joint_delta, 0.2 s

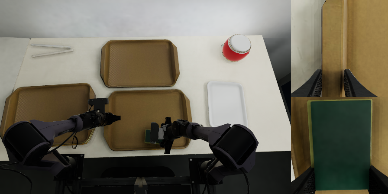R joints 37 97 -27 42 18 -82, 139 -110 24, 0 25 -97, 100 -4 -1, 56. L joints -42 92 -29 30 17 -72, 220 163 38, 30 -7 -95, 7 -99 10, 27. Camera -12 -13 942, 36 -1 -93, 3 -100 2

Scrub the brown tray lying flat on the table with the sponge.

R395473573581491331459 L502504500492500508473
